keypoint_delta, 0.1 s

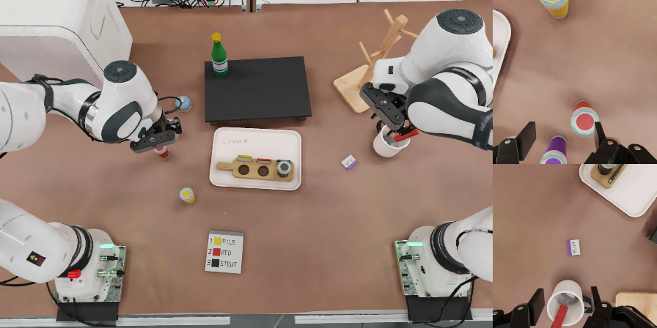R 358 775 407, 0 100 0, -57 0 82, 58. L -275 918 424, -1 100 -1, -95 -2 -32, 69. Camera 1037, -1 94 35, 100 2 0

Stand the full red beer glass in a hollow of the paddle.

R500500500 L485502502507501501498499501
